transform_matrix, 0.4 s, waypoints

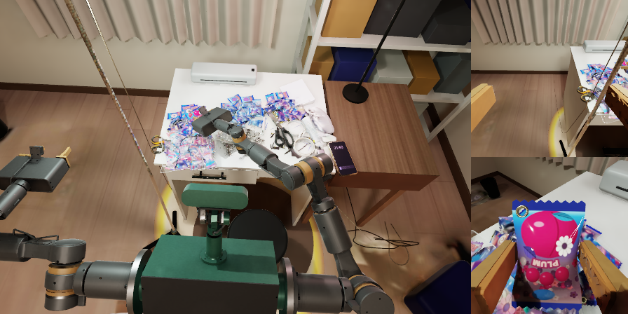R 687 135 121, 63 61 -49, 69 -72 0, 39. L 327 500 365, 93 1 -36, 1 -100 1, 72. Camera -107 -50 1091, 52 2 -85, 6 -100 2
right matrix: 0.354 0.692 0.629 0.687 0.336 -0.722 0.605 0.135 0.873 -0.003 -0.488 0.121; gripper: 0.039
left matrix: 0.355 0.008 0.935 0.327 0.009 -1.000 0.006 0.500 0.935 0.006 -0.355 0.365; gripper: 0.072

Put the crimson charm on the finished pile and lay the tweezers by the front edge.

right matrix: 0.347 0.693 0.632 0.695 0.335 -0.721 0.607 0.177 0.876 0.001 -0.482 0.108; gripper: 0.026
left matrix: 0.354 0.008 0.935 0.327 0.009 -1.000 0.006 0.500 0.935 0.006 -0.354 0.365
